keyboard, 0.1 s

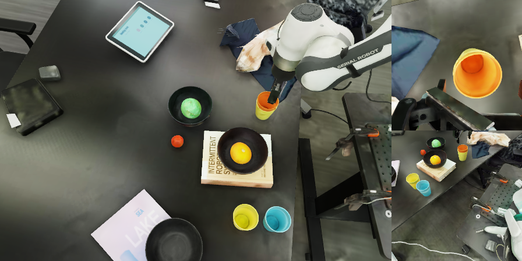R 274 823 552, 1 100 0, -39 0 -92, 89. Camera 976, 0 90 44, 100 0 0

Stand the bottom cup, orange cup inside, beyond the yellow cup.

-
